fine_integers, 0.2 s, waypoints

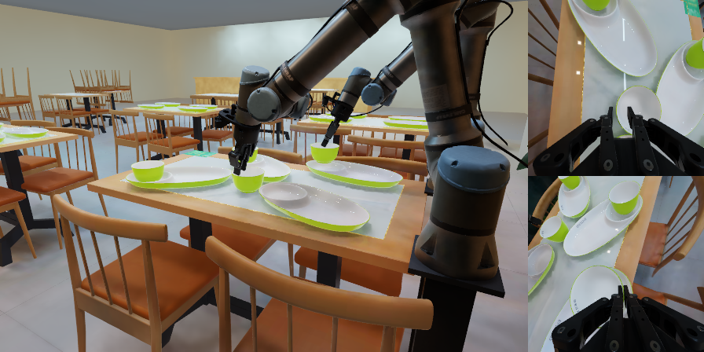R 472 -290 106, 35 32 -88, 33 -92 -20, 6. L 609 136 90, 31 -18 -93, 0 -98 20, 31. Camera 66 962 382, 46 -83 -31, -88 -48 0
47215,-29003,10606,-27788,-4224,-5845,559,60857,13562,8967,29103,490,4675,3070

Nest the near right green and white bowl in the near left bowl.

47334,-29033,11659,-27784,-4229,-5876,49,60944,13609,9818,29104,485,4724,3086
